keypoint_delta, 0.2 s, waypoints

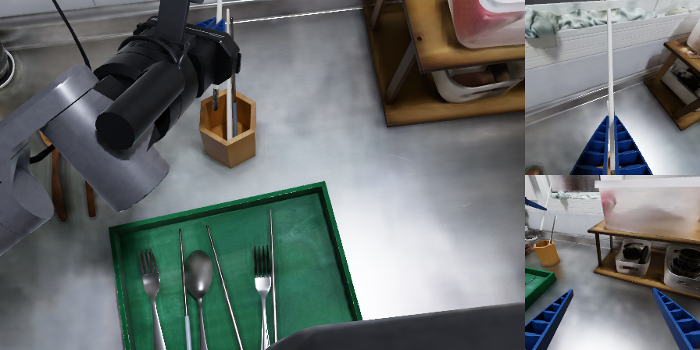R 422 637 157, -47 25 85, 88 1 48, 101. L -59 600 397, 30 53 79, 95 -9 -30, 6. Camera 841, 0 95 32, 100 0 0

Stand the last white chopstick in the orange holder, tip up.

L497519489495492508506491504
